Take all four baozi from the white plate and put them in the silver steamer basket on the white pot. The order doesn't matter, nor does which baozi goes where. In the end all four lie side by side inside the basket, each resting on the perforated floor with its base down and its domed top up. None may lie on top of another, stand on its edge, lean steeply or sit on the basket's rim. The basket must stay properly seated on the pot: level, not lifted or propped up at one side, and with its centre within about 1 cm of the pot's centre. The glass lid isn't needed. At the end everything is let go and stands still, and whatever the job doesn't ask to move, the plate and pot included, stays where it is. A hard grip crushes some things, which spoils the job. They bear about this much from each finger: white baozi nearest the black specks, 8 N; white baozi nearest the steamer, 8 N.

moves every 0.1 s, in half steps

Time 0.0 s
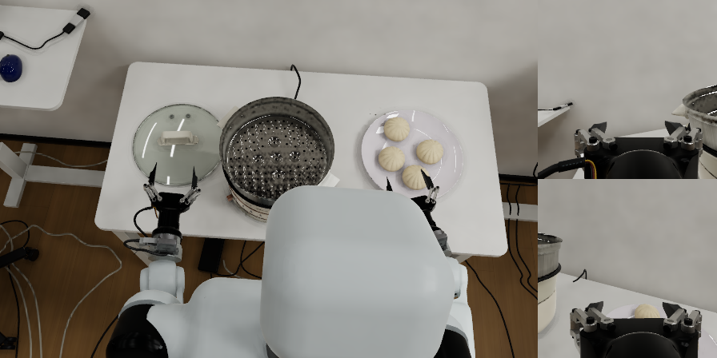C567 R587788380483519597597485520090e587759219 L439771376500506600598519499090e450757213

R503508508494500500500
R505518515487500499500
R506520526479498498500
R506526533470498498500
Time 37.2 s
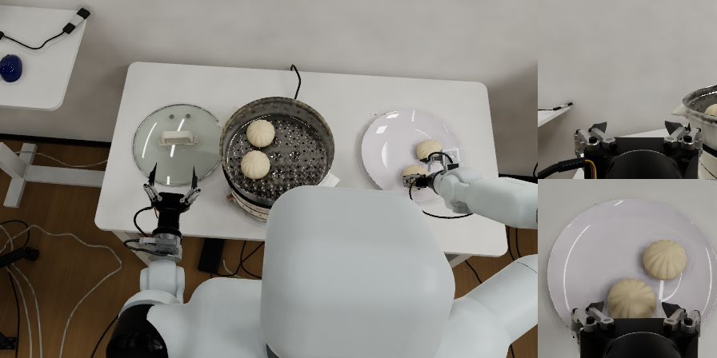C567 R606821389495589546599500511089e632681307 L439771376500506600598519499090e450757213

R498514506
R500516506
R494514508
R494512508502500501495
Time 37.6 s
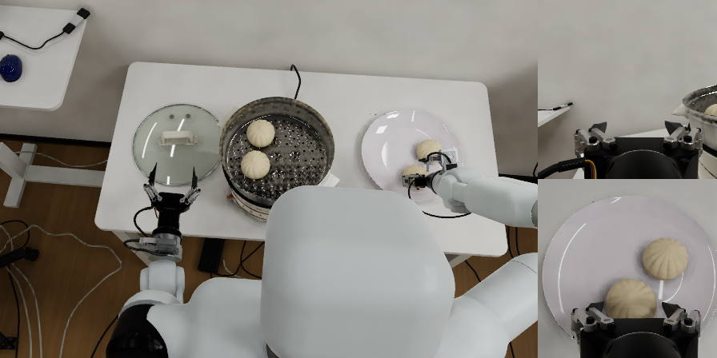C567 R607824390495589546599500510089e631683308 L439771376500506600598519499090e450757213

R495512507502500501495
R497508503500500500495
R497504503500500500495
R497500503500498500495
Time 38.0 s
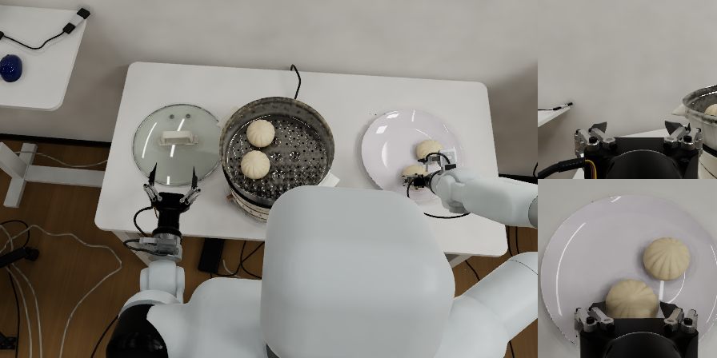C567 R606825391495588547599500510082e631684309 L439771376500506600598519499090e450757213

R497500501500498500495
R497500501501500498495
R497500501501500498495
R496500500500498500495
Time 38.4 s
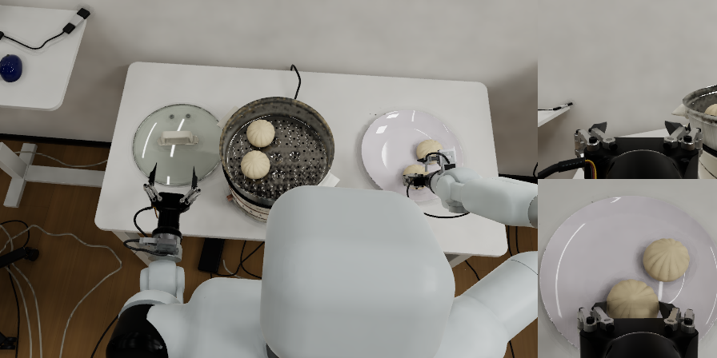C567 R606825391495588547599500510077e631684309 L439771376500506600598519499090e450757213

hold
hold
hold
R501490498
R501478498
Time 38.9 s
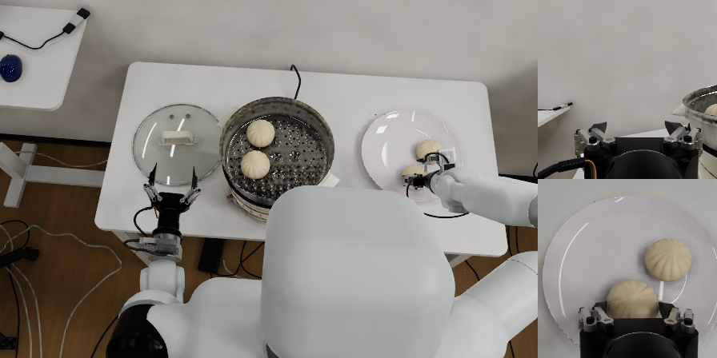C567 R606824391495588546599500511076e631683309 L439771376500506600598519499090e450757213

R497452501
R496432505
R478412510
R465402511e524470454
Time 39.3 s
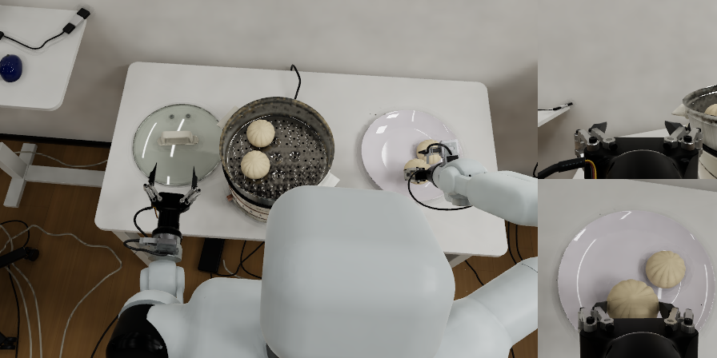C567 R603811390496589545599499511076e633676304 L439771376500506600598519499090e450757213

R443404513e517478464
R429408518
R417416517
R411420516
